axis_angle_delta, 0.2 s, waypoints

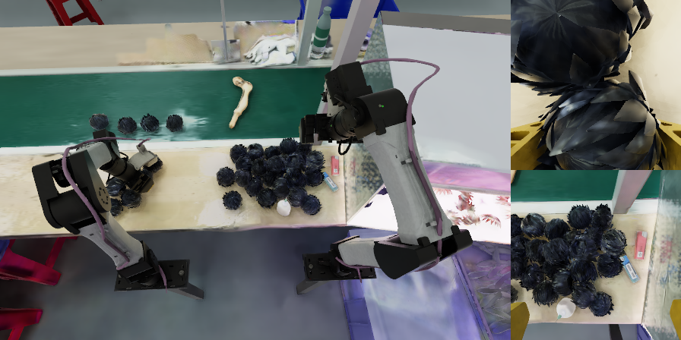R 273 -220 320, 49 1 -87, 0 -100 -1, 94. L 315 358 25, 16 -16 -97, -64 -76 2, 63. Camera -129 -18 865, 49 -2 -87, -5 -100 0

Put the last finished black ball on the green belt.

right position: 0.0 0.0 0.0
left position: 1.3 -0.7 6.4; rotation: 0.02 -0.51 0.86 2.5; gripper: 4.5
